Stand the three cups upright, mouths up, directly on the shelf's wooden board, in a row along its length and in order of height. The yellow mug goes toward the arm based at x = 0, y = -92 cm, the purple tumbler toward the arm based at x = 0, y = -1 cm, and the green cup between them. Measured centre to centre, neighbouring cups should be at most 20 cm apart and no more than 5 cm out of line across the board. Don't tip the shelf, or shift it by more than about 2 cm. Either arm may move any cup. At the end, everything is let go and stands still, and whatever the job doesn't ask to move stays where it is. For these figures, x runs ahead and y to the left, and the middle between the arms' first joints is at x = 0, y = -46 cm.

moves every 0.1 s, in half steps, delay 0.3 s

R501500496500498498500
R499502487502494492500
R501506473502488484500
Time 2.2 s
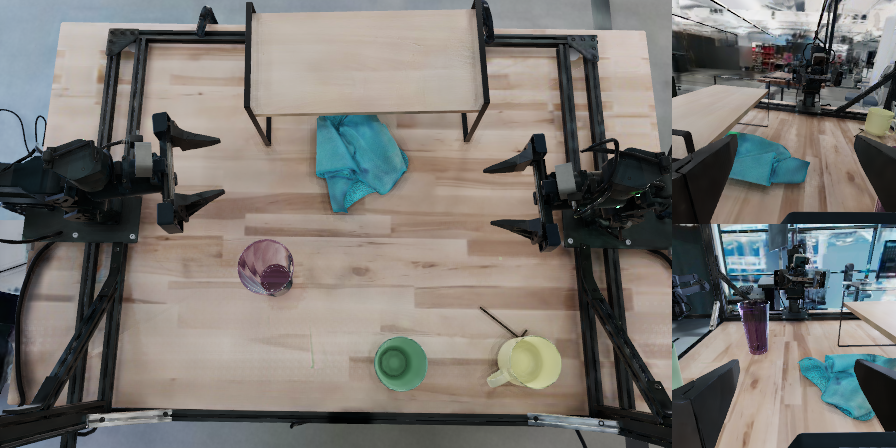C577 R559710314400509497497501600080 L456706325599499513513493401080

R502506459503482478500
R503508447505476470500
R503512437509470465500
R507512430512466462500
R511516422515464458500
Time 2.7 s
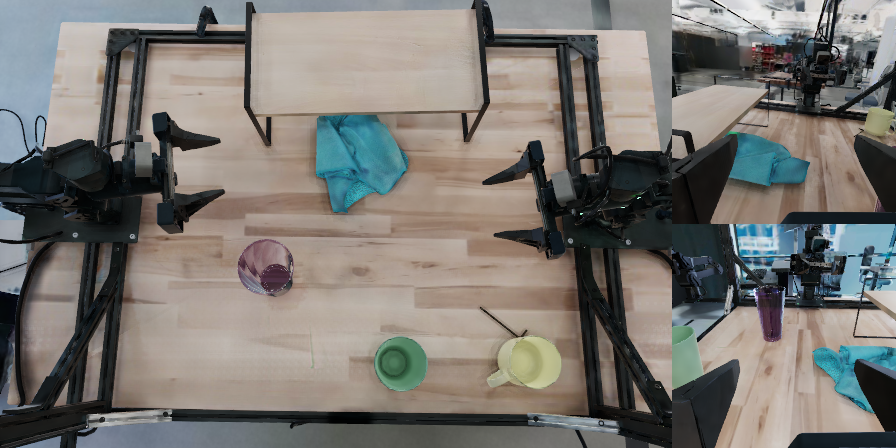C577 R559710308403521488488500599080 L456706325599499513513493401080

R515518417517462457500
R520520414519462457500
R524524411521460458500
R530526413523462458500
R533528420524464461500
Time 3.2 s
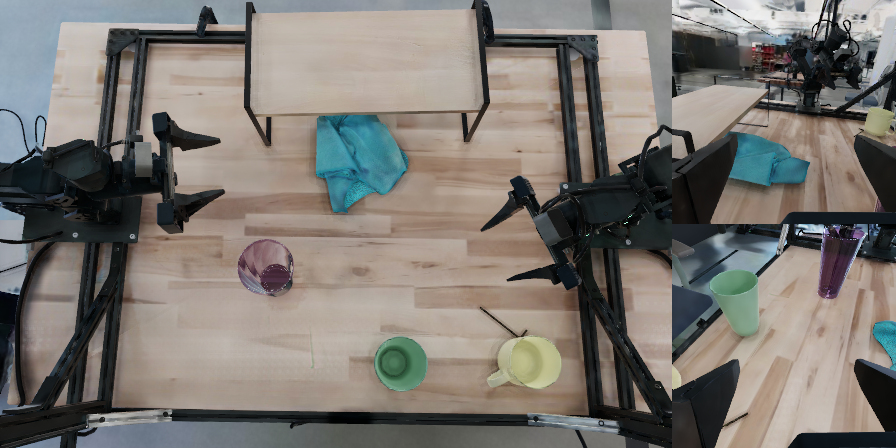C577 R562714289424555466458499591080 L456706325599499513513493401080

R536530424525466467500
R536530433524470471500
R535528443521474474500
R530522454517480480500
R525518467514484485500
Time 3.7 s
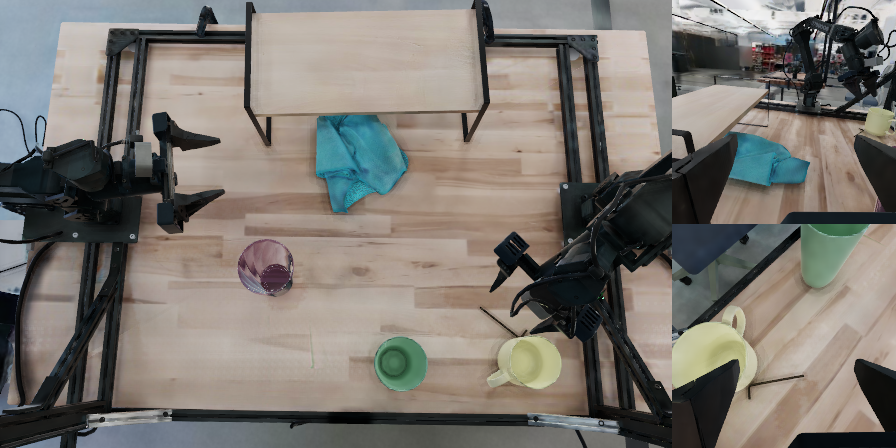C577 R570722268460583462432500573080 L456706325599499513513493401080

R515512481508490492500
R506506493503496495500
hold
hold
hold
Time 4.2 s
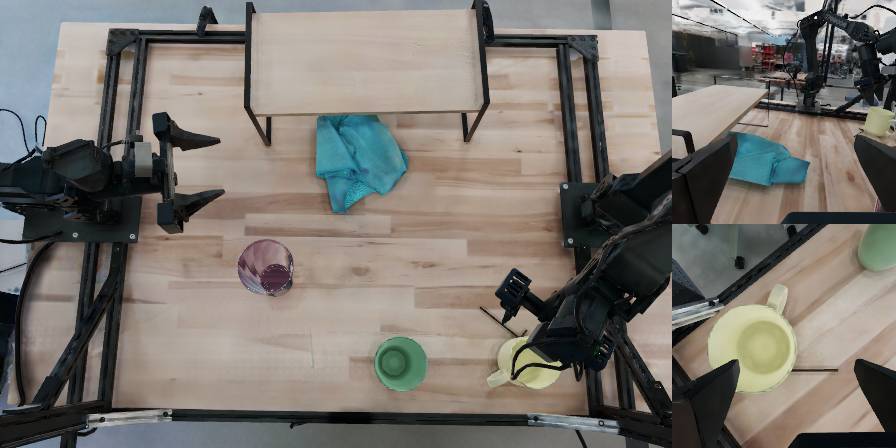C577 R575726259477592468422502563080 L456706325599499513513493401080

hold
R499510498500500500492
R499520496500500500492
R497528495502500500486
R495526495500500500490
R495524495500500500485
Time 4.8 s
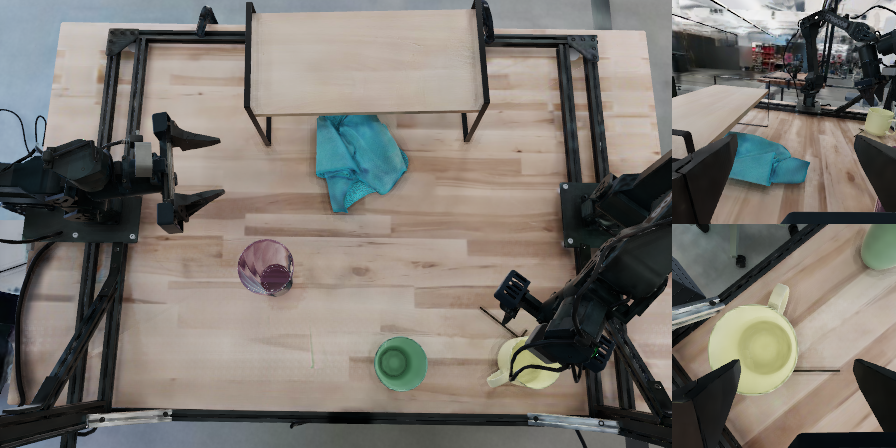C577 R575728259478592468422503563076 L456706325599499513513493401080

R497526495500500500489
R496524493500500500485
R496524493500500500490
R494524492500500500486
R493526494502500500490
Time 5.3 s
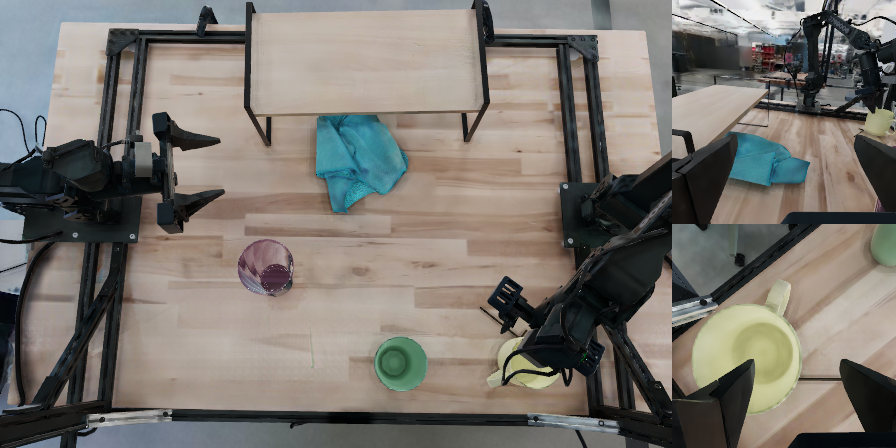C577 R575734257478592469422502563057 L456706325599499513513493401080

R494524492500500500493
R494524492
R495520495500500500488
R497516495500500500488
R499510498500500500462
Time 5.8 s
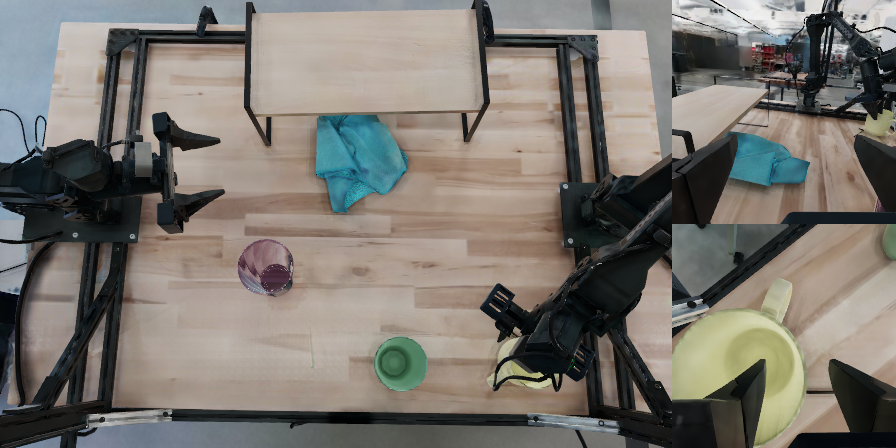C577 R573740255478592469422502563042 L456706325599499513513493401080

R500504500500500500467
R500500500500500500480
hold
R498500500500500500495
R500500500500500500495
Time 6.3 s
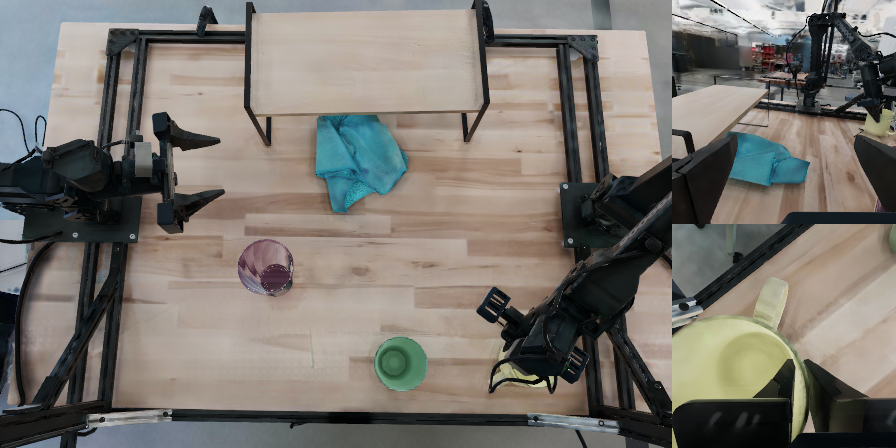C577 R572743255477592468422502563005 L456706325599499513513493401080

R495480503
R493460504500504500495
R473436516500512500495
R456424528500518500495
R440422541500526500495
R437428546500526502495
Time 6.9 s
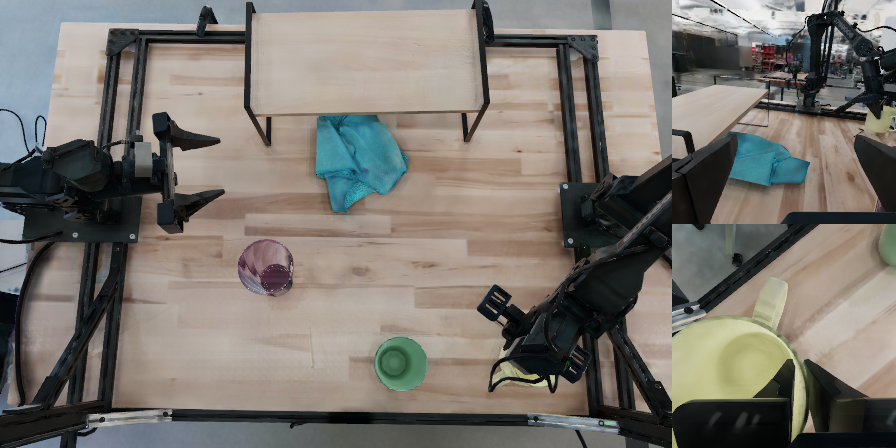C577 R571737255477592469423502564006 L456706325599499513513493401080

R440432551500526502495
R441432553500528500495
R445434556500528500495
R446434559500528500495
R449434563500528500495
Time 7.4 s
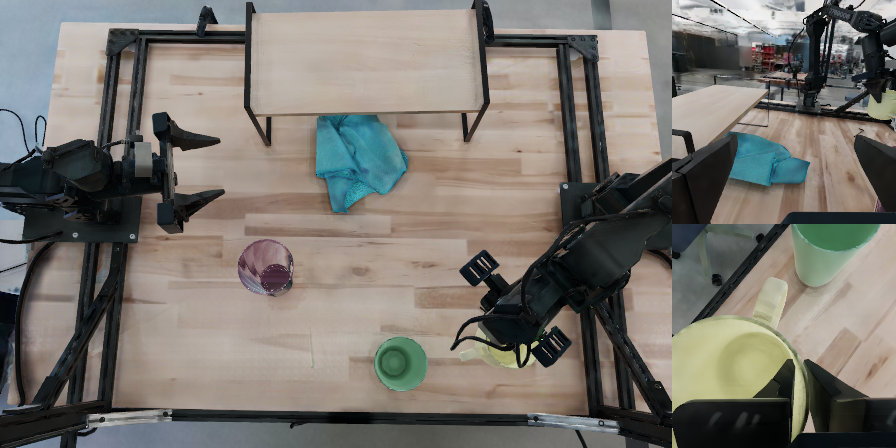C577 R557719266471592474438502579006 L456706325599499513513493401080

R451434564500526500495
R456436567500526500495
R458436570500526500495
R477462544500516500495
R492486515
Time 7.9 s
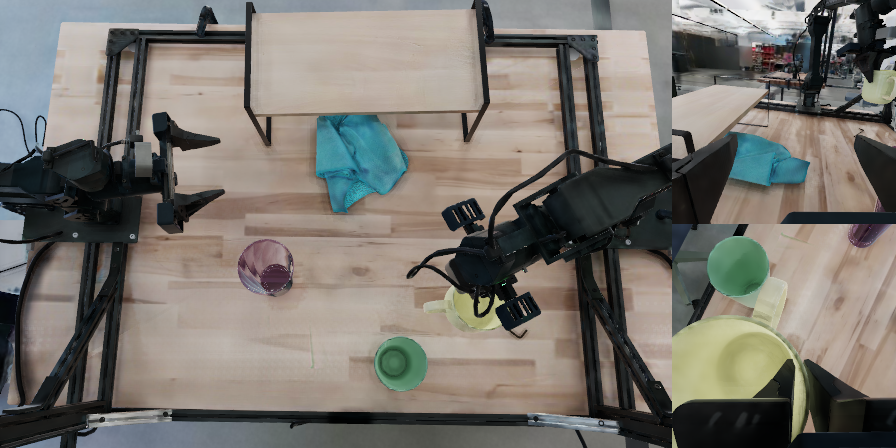C577 R544703281466592482459502591006 L456706325599499513513493401080

hold
hold
hold
R496500507500504500495
R485500527500510500495
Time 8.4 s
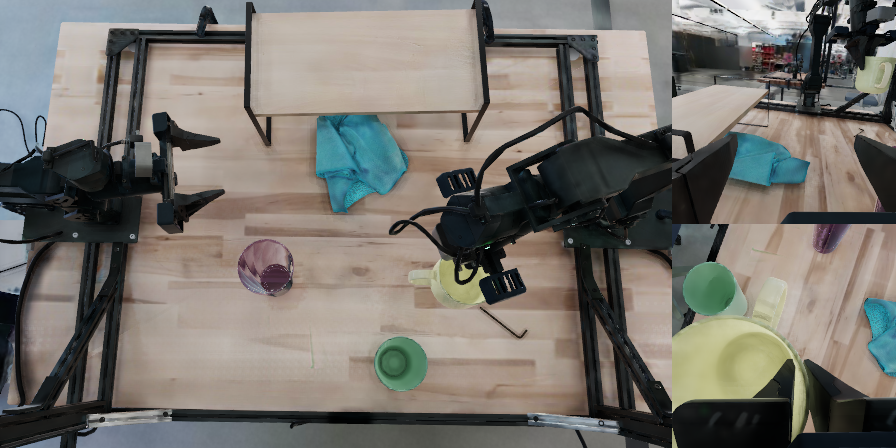C577 R540697288464592486468502595006 L456706325599499513513493401080

R473502557500520500495
R465504590500532500495
R463504614500540500495
R465504640500546500495
R473504656500550500495
R488504672500552500495
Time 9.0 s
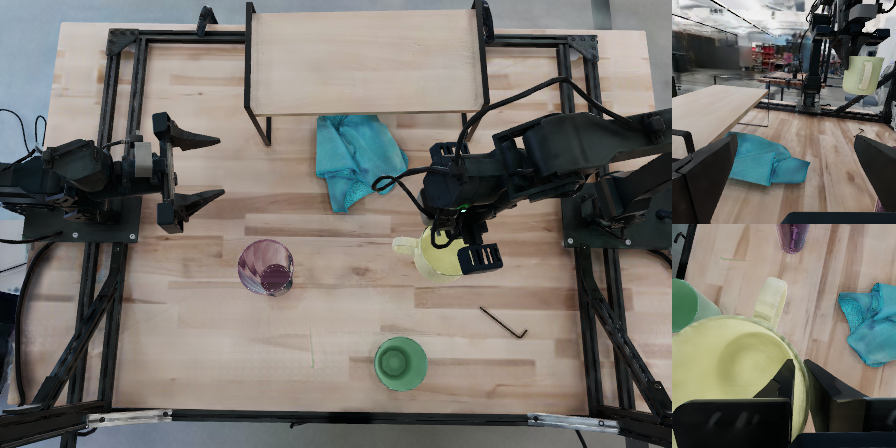C577 R534697302463592492484502599006 L456706325599499513513493401080

R505506679502554500495
R522508677502554500495
R536508668500552500495
R548506654500548500495
R555504635500542500495
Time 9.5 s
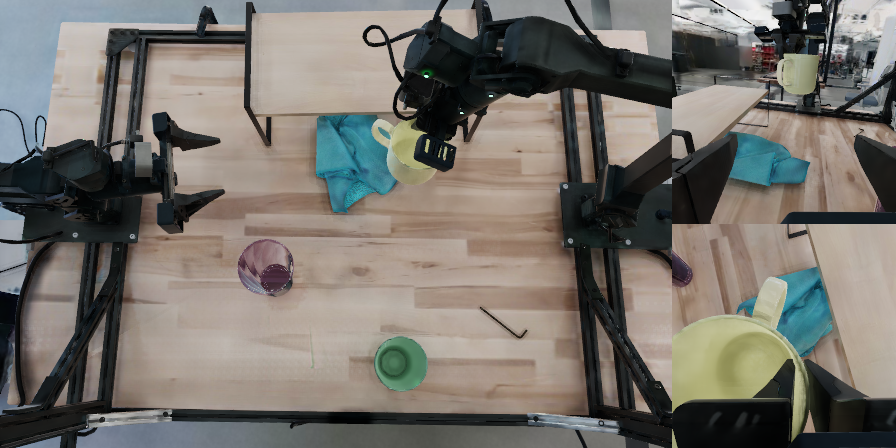C577 R531699343463592509528502596006 L456706325599499513513493401080

R553504608500534500495
R544504579500526500495
R528504546500516500495
R510500517500506502495
hold
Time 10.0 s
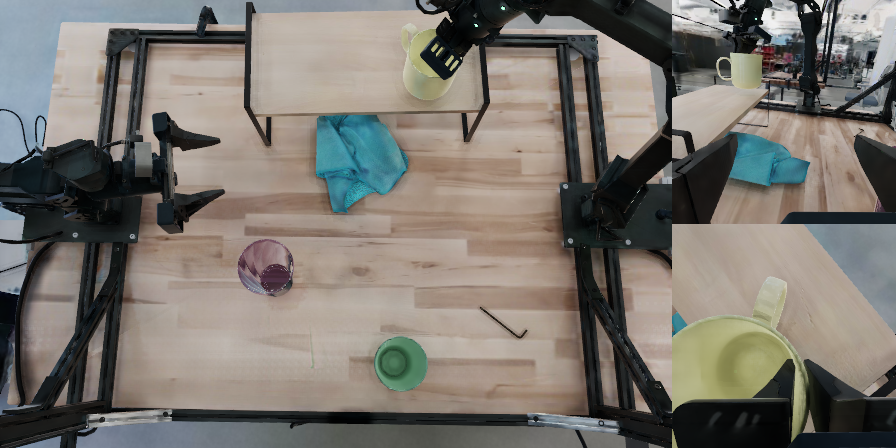C577 R544701377469593522561502579006 L456706325599499513513493401080

hold
hold
hold
R500504500
R500508500
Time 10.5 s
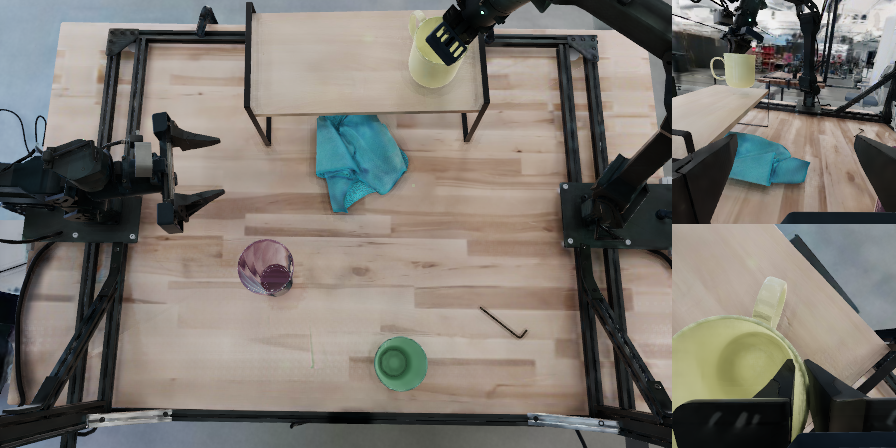C577 R546701381469592523565503576006 L456706325599499513513493401080

R500510502502502499495
R500508502
R500508500
R500508500
R500510500
R500506500
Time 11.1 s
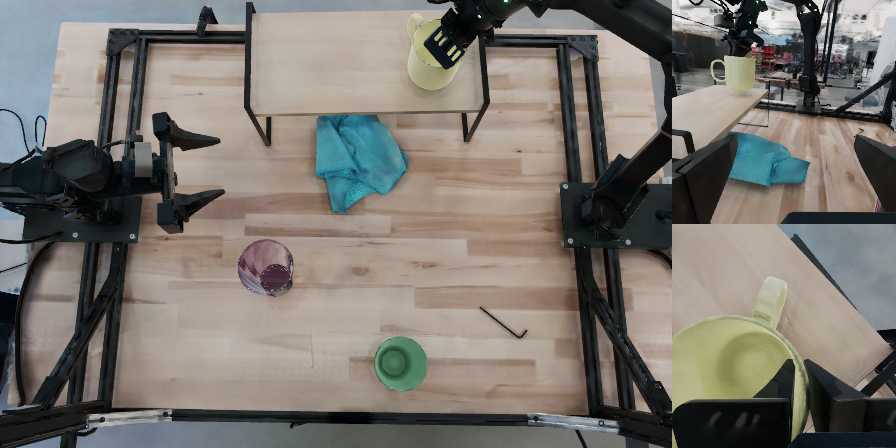C577 R546703381470592524565501576006 L456706325599499513513493401080

R500506500
R500506500
R500510500
R500510500
R500510500
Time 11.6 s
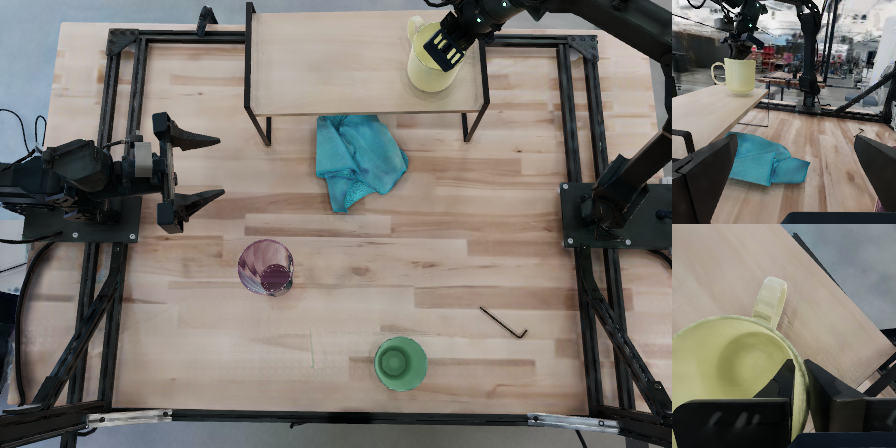C577 R546705381470592524565501576006 L456706325599499513513493401080

R500508500
R500500500
hold
hold
hold
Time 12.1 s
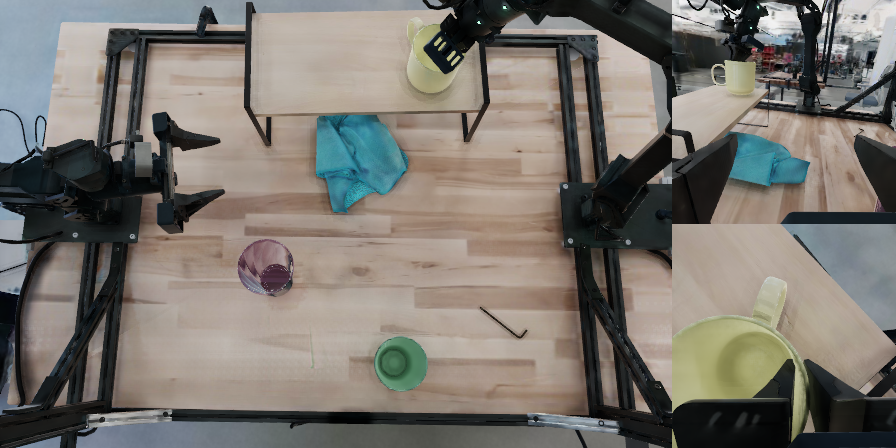C577 R546706381469592525565501576006 L456706325599499513513493401080

hold
R500502500500500500535
R500500500500500500535
R502500499500500500528
R502494499502500500509
R508480494
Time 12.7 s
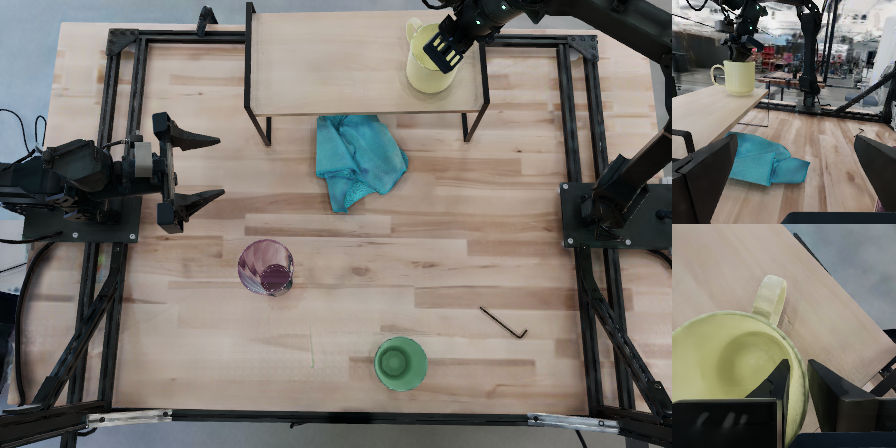C577 R546706381470592524565501576021 L456706325599499513513493401080

R511464488
R529440476
R544424464
R557422454
R562426450
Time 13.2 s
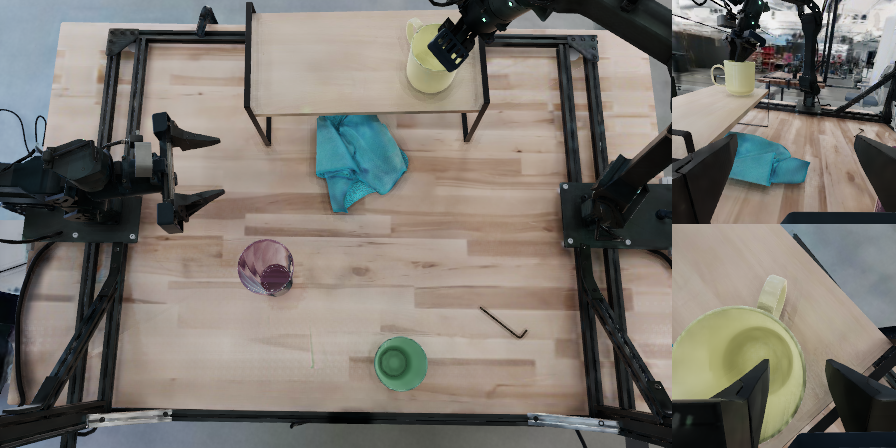C577 R548701379470592524565501576038 L456706325599499513513493401080

R563432448
R563430446
R536458470
R511486490
hold
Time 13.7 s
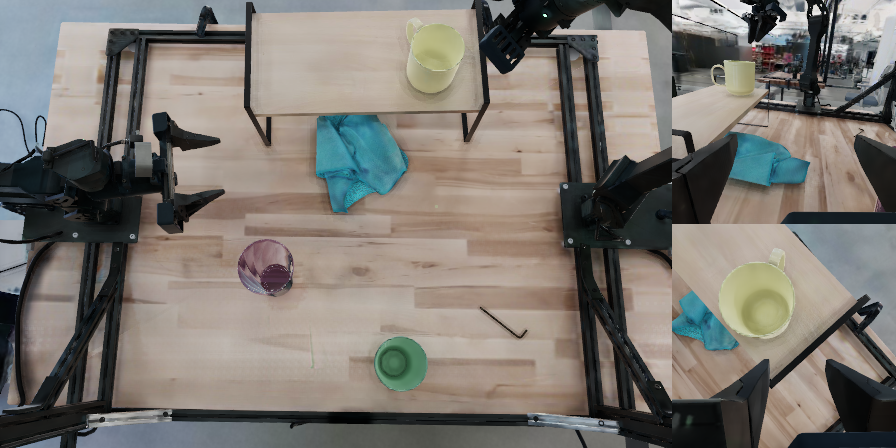C577 R562682368470592525565501576038 L456706325599499513513493401080

hold
hold
R495504497500498502500
R474510489500490502500
R444520478501480504500
R415528460503470505500
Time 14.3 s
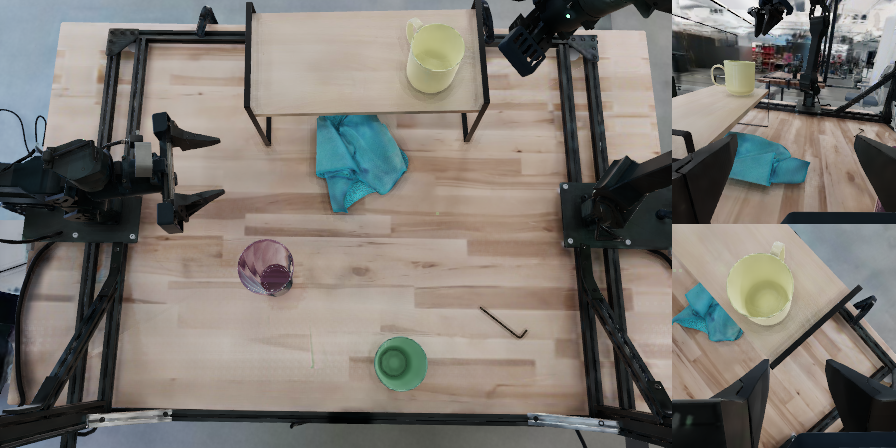C577 R565679365469592525565501576038 L456706325599499513513493401080

R396540439500464506500
R386548413500456508500
R379556389500450508500
R382562361500446508500
R397568336500444510500
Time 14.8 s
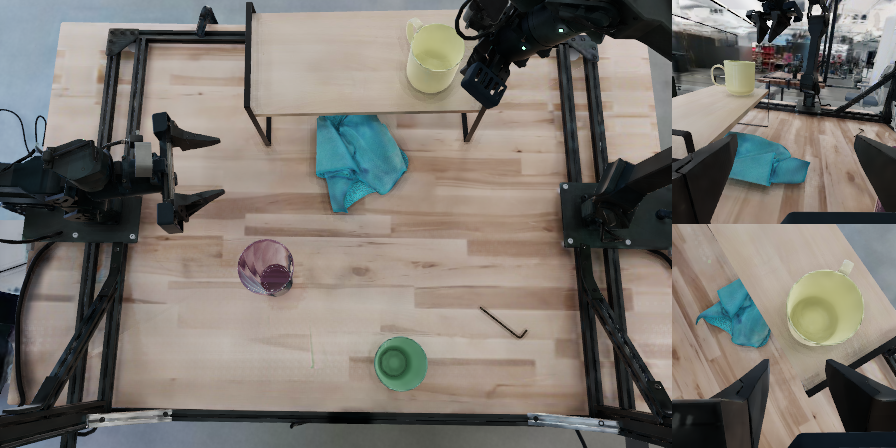C577 R546686355461590518546503589038 L456706325599499513513493401080

R416570316498444510500
R440572303498444510500
R468568300496444509500
R493568306496448507500
R509560323496454507500
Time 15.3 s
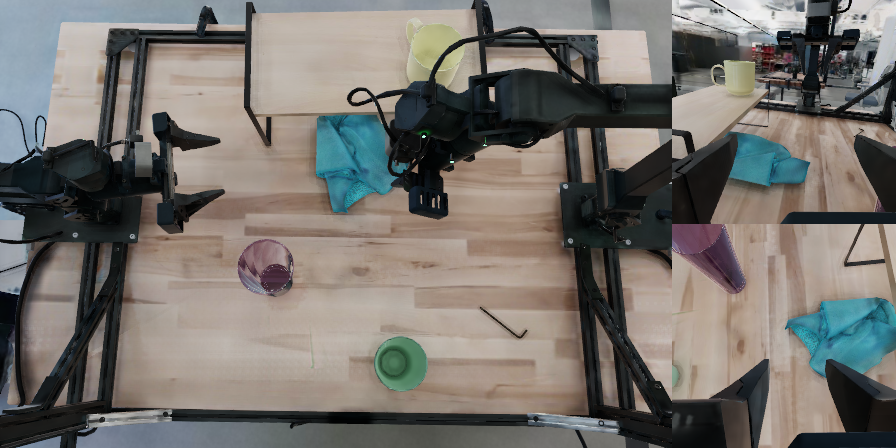C577 R521702316451587495500505600038 L456706325599499513513493401080

R524554345496460507500
R532542374495466505500
R531532409497474503500
R519518447498486501500
R507506479
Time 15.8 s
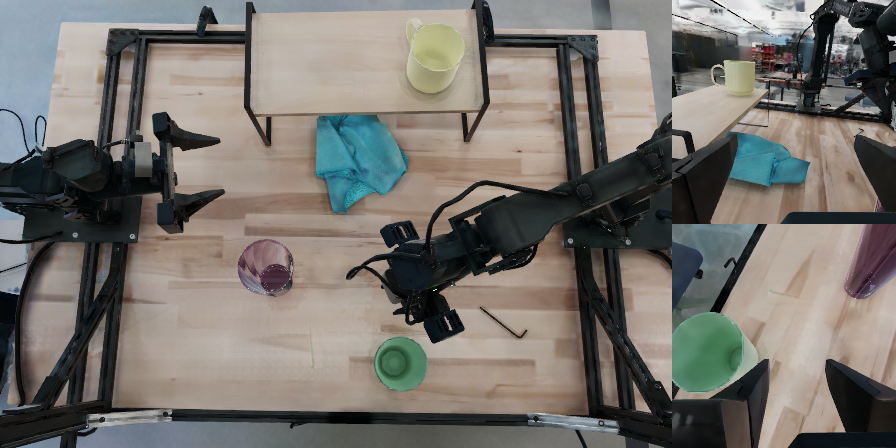C577 R522718271452583472459508591038 L456706325599499513513493401080

hold
hold
hold
hold
R495510495
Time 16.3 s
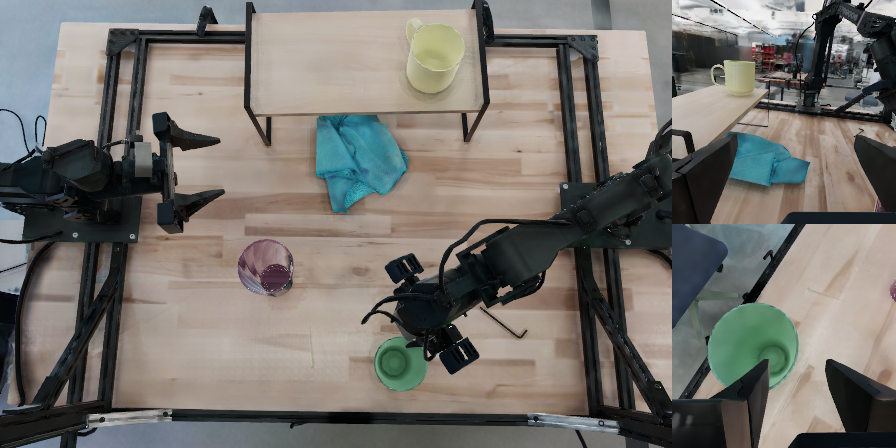C577 R525721262454582466451508587038 L456706325599499513513493401080

R488516491
R486522488
R486522488502498500500
R486520488
R486520488
R486520488
R486522490
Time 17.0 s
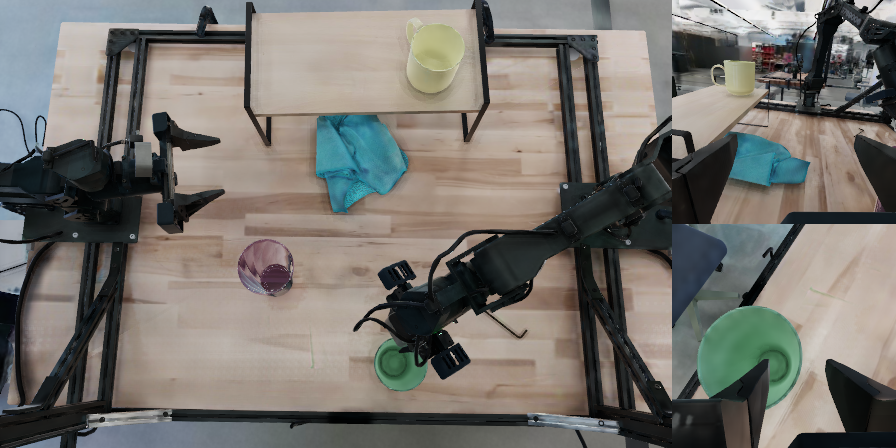C577 R522726259455582466451509587038 L456706325599499513513493401080

R486522490
R486522490
R490518491500500500492
R491512494500500500492
R495506497500500500464
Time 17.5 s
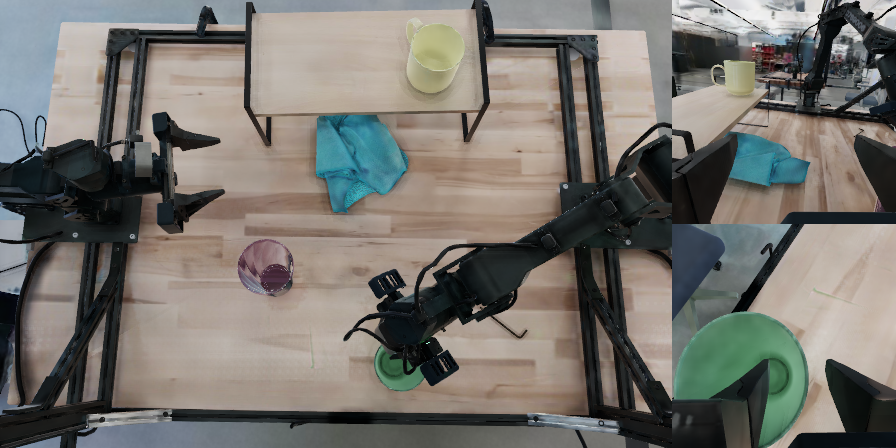C577 R519732257455582466450508586038 L456706325599499513513493401080

R499502498500500500468
R498500500500500500480
R498500500500500500492
R500500500500500500492
R500500500500500500492
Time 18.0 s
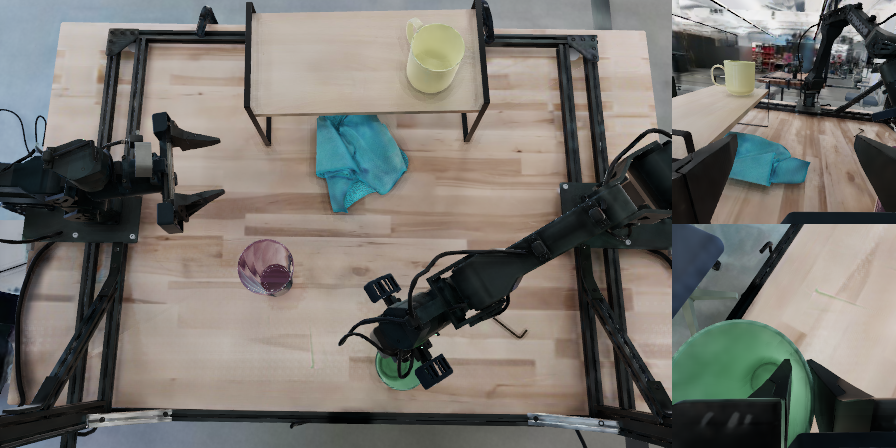C577 R518734256455582466450508586009 L456706325599499513513493401080

R497480505
R496460507
R480434530500508500492
R469422548500514500492
R463422567500518502492
R462428571500520502492
R464434576500520500492
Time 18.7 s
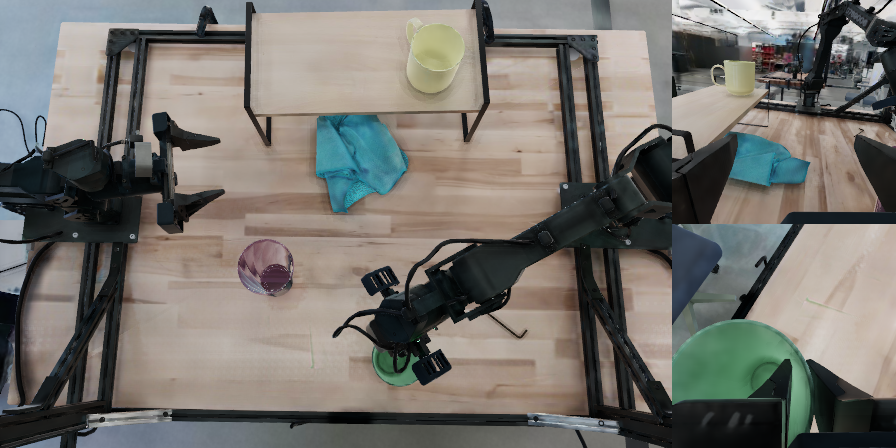C577 R515725260454583468453508588009 L456706325599499513513493401080

R466432576500520500492
R468432577500520500492
R470434577500520500492
R474434580500518502492
R478434581500518502492
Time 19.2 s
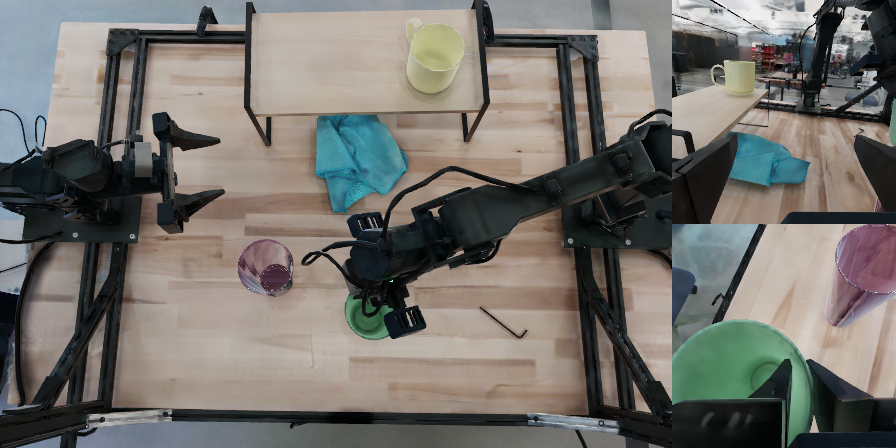C577 R506708278449583476469508595009 L456706325599499513513493401080

R480434581500520500492
R482434580500520500492
R492460548500512500492
R498486516
hold
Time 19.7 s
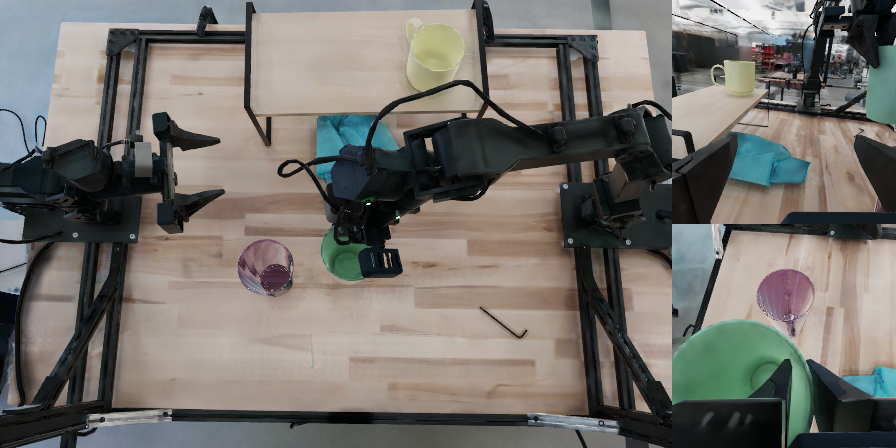C577 R500692298445582485486508599009 L456706325599499513513493401080

hold
hold
hold
R498500518500504500492
R491502568500516500492
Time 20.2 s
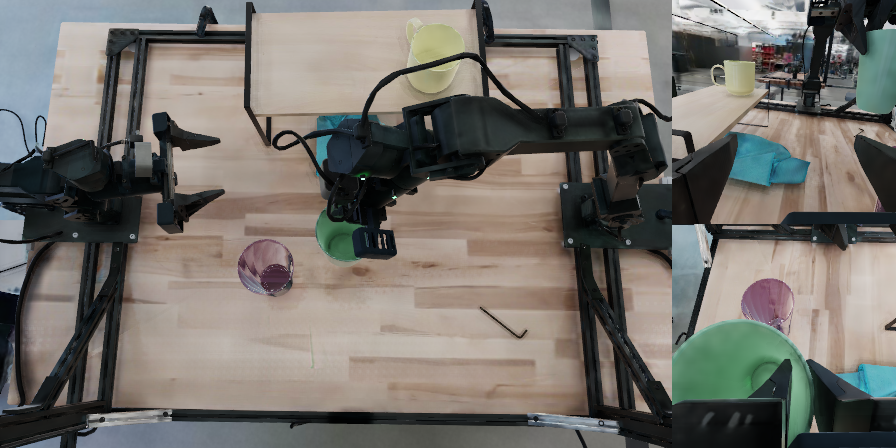C577 R499689302445583487489508599009 L456706325599499513513493401080

R490504631500530502492
R494508686500542500492
R513510720500550500492
R533510731500554500492
R555514724500554500492
R566508696500548500492
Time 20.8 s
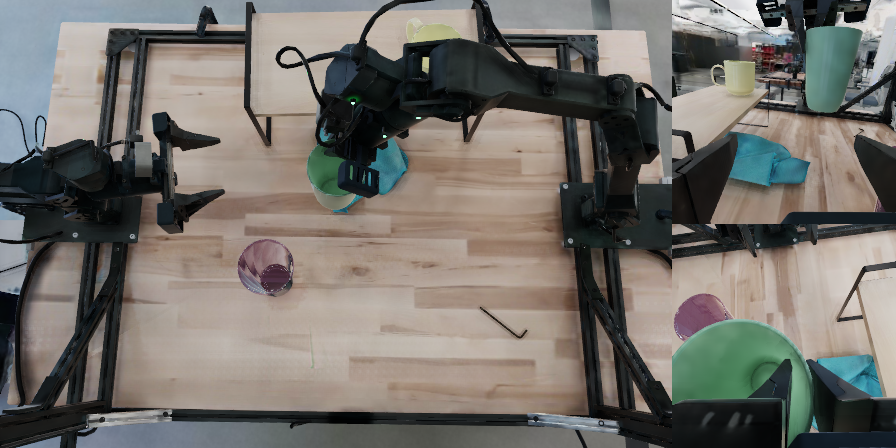C577 R498690331444583500512508599009 L456706325599499513513493401080

R563508650500536500492
R543504593500522500492
R518504535500508500492
R503500505
hold
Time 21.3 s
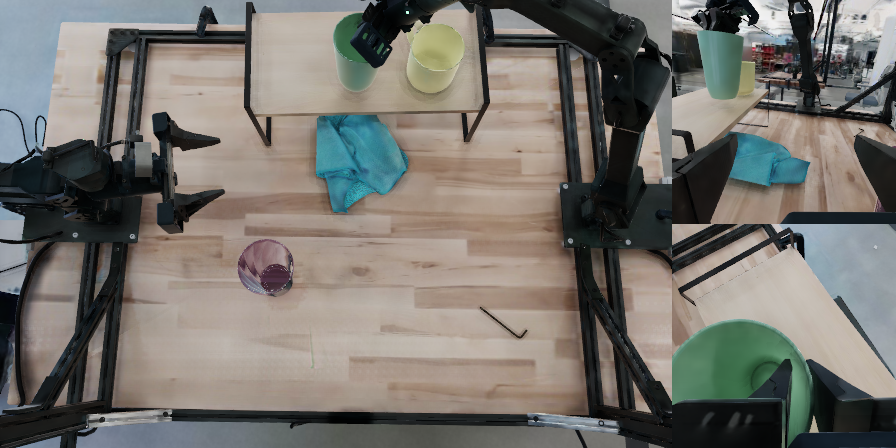C577 R512692379448583522550508586009 L456706325599499513513493401080

hold
hold
R500504498
R499506498
R498510500
R498508500
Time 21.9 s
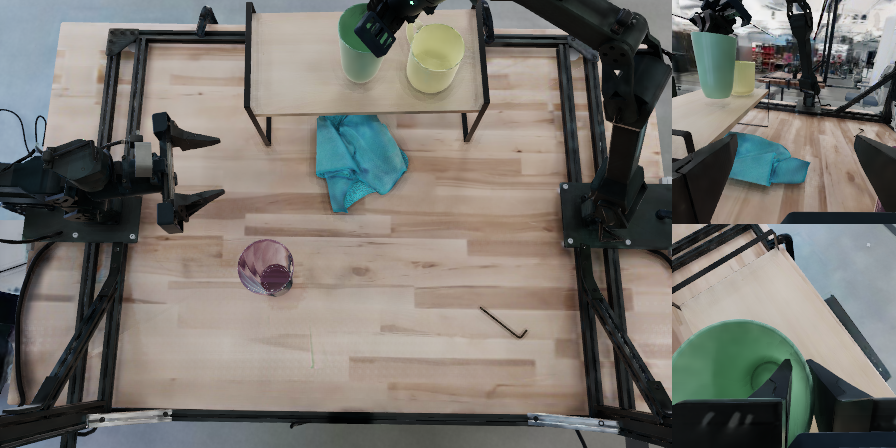C577 R513692382448583523552508585009 L456706325599499513513493401080

R500508500
R500508500
R500510500
R500510500
R500512500
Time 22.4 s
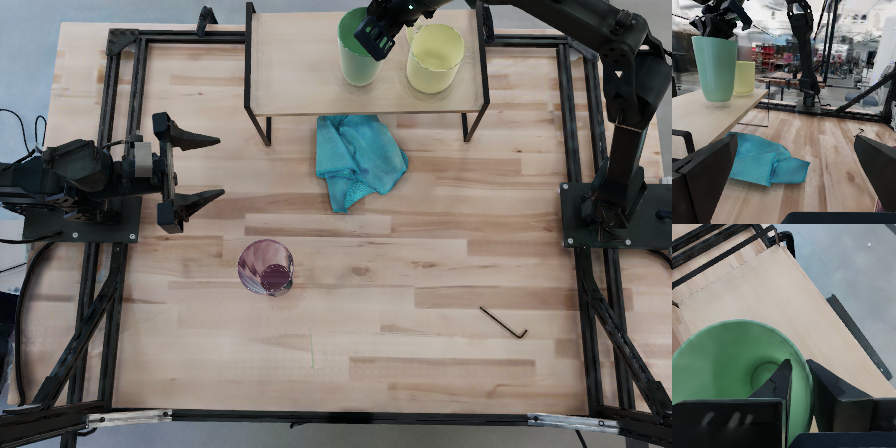C577 R513695381448582523552508585009 L456706325599499513513493401080

R500510500
R500508500
R500510500
R500508500
R500510500
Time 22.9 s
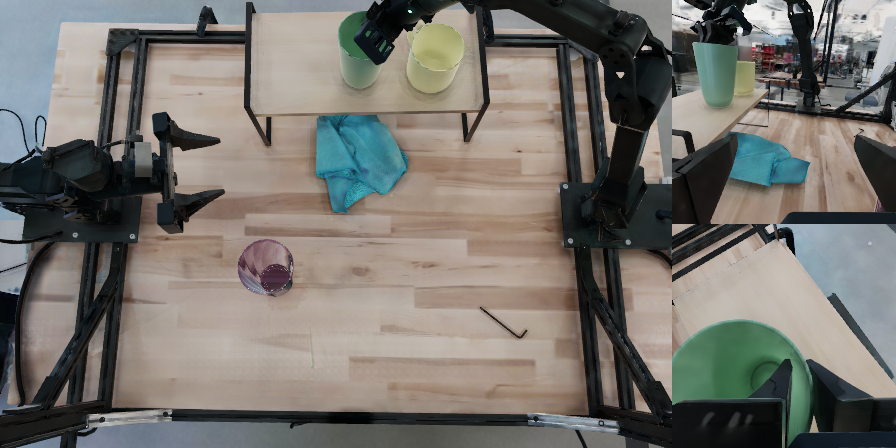C577 R513697381448583523552508585009 L456706325599499513513493401080

R500500500
R500500500
hold
hold
hold
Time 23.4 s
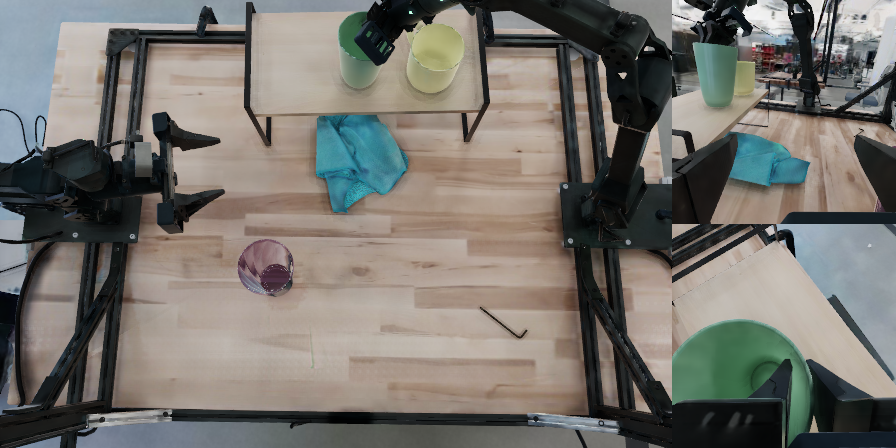C577 R513697381448582523552509585009 L456706325599499513513493401080

R500502500500500500532
R500500500500500500532
R502498499500500500525
R502496499500500500508
R510486494
R517474490
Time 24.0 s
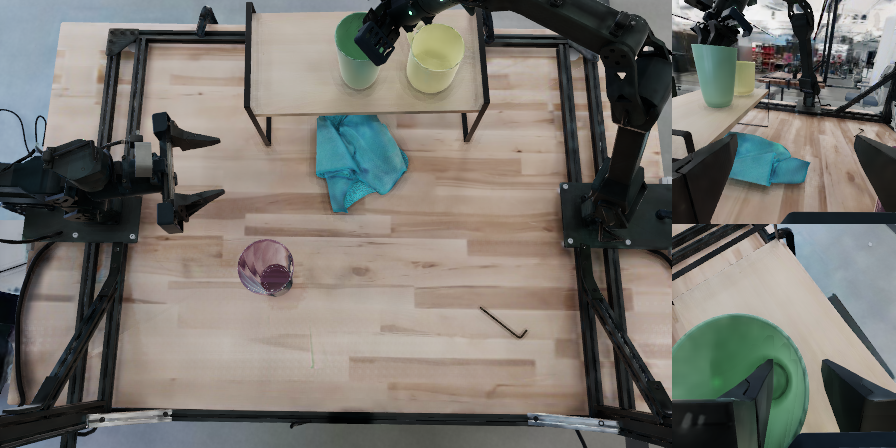C577 R513697381448582523552509585034 L456706325599499513513493401080

R532452479
R546438472
R555436469
R558440467
R536464480
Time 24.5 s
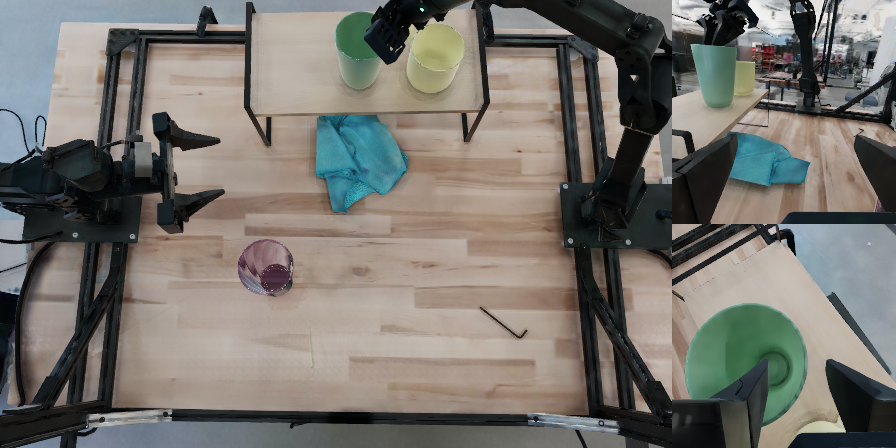C577 R517691378448582523551509585038 L456706325599499513513493401080

R514486493
hold
hold
hold
L500500498500500502500
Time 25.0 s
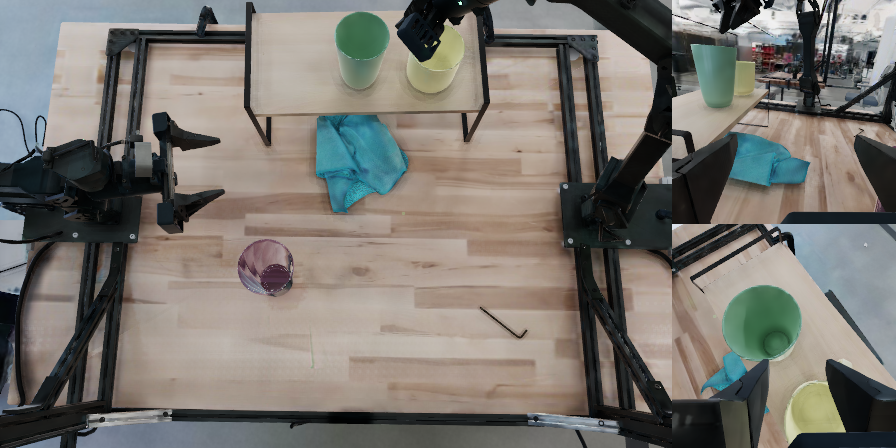C577 R526681373448582523552508585038 L456706325599499513513493401080

L501498494500504508500
L505496489502506515500
L507498481502510523500
L511496474503514530500
L514496470503516536500
L517498465504518540500
L520500462503518544500
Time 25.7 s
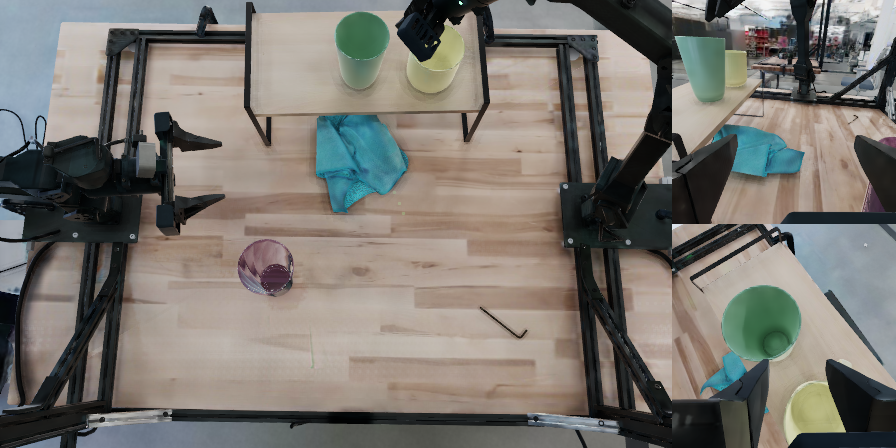C577 R526681374448582523552508585038 L457705323599511509509496401080

L522502460503520546500
L525504459503522546500
L525508457502522548500
L525510457503520546500
L523514456503518544500
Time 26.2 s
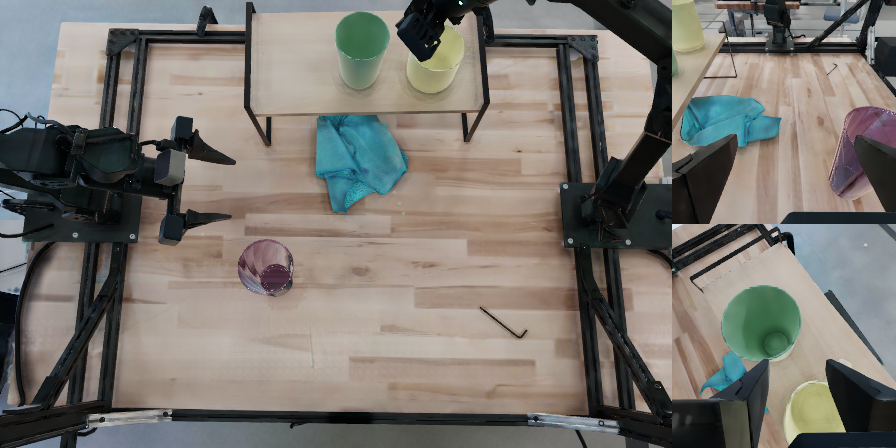C577 R526681374448582523552508585038 L461704314589546494494499400080

L522518460502516542500
L520516462500516539500
L517516467499514535500
L515516473499510527500
L511514480501508521500
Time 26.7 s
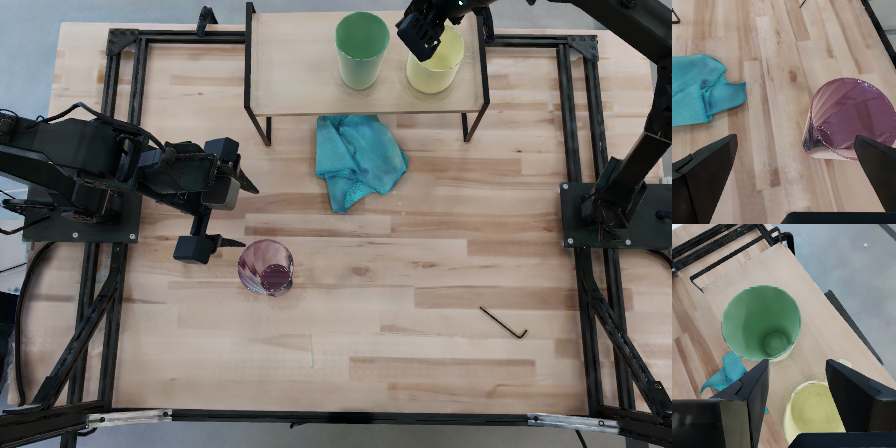C577 R526681374448582523552508585038 L468708304561577483479496402080

L505508487501504513500
L501504494
hold
hold
hold
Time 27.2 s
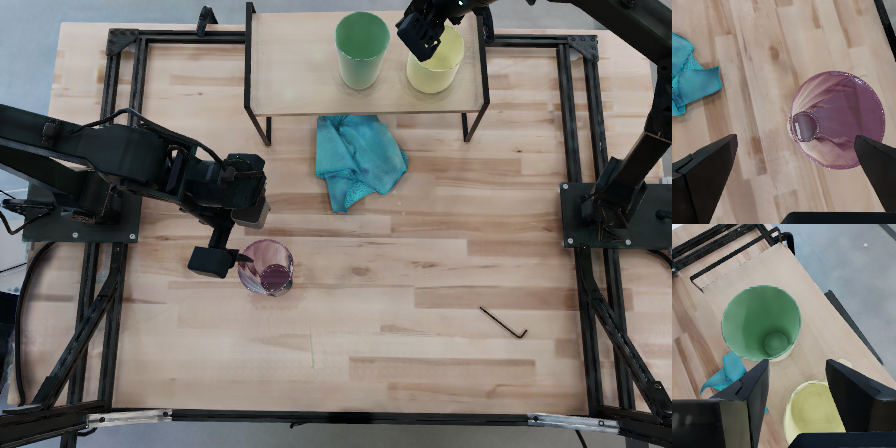C577 R526681374448582523552508585038 L470711299544587480473491404080

hold
L505508497500502500490
L512516495500502500490
L515522491500502500484
L515522491500500500489
L514522493500500500483
L514522495500500500489
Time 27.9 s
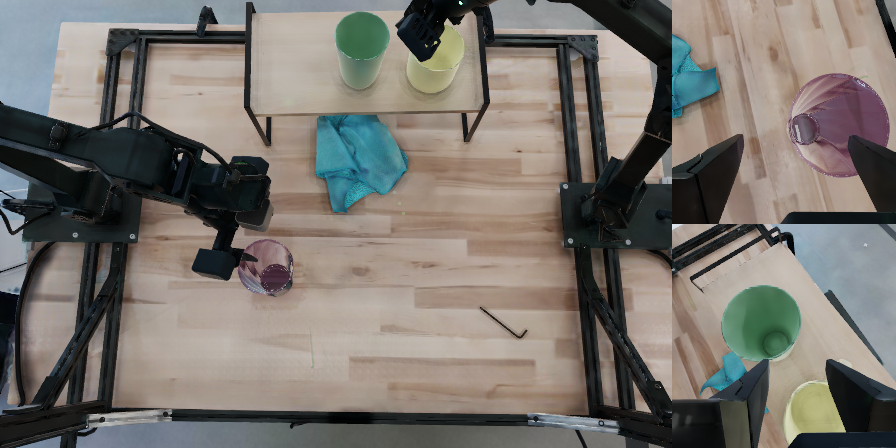C577 R526681374448582523552508585038 L472713298544587480473491404069

L512522495500500500484
L512524495500500502489
L512526495500500502493
L512524495
L509520496500500500489
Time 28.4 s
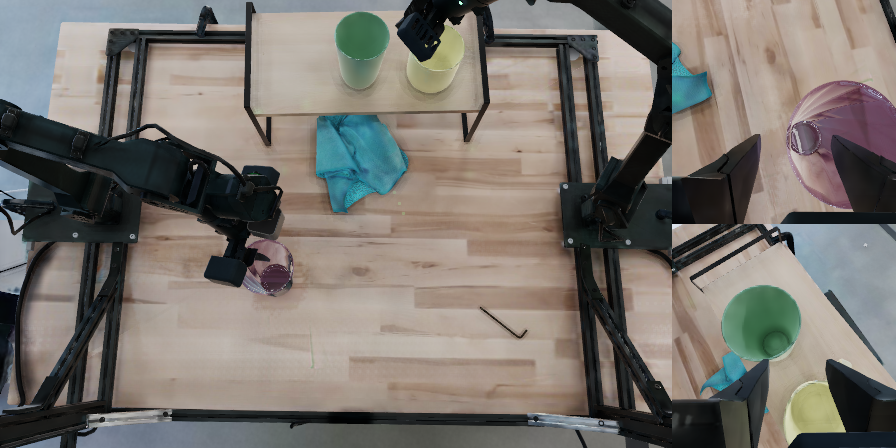C577 R526681374448582523552508585038 L475719296544587479472491404044

L507516498502500500490
L502510499502500500464
L500504498500500500469
L500502500500500500482
L498502500500500500495
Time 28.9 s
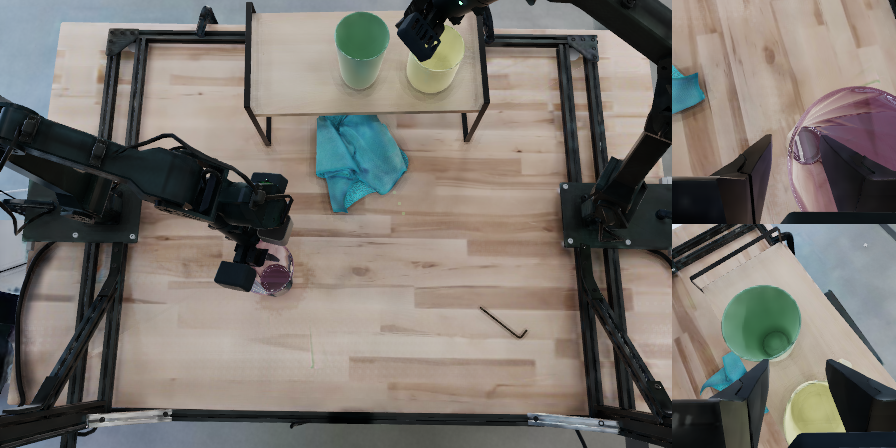C577 R526681374448582523552508585038 L477723295544587479472491404024

L498500500500500500495
L500500500500500500495
L503480505
L504460509500496500495
L515436531500488500495
